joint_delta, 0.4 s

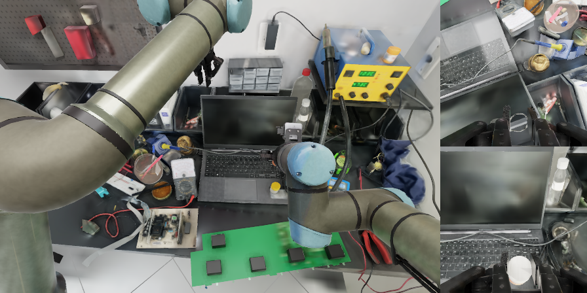R joints 99 -91 132 -171 -95 187, 513 -115 193, 64 0 -76, 0 -100 0, 30. L joints 65 -60 51 -82 -90 -5, 695 135 332, 2 0 -100, 33 94 1, 23. Camera 80 11 760, 62 8 -78, 9 -100 -3

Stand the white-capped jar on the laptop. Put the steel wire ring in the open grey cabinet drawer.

R573648557302454557470 L465588397436583798477
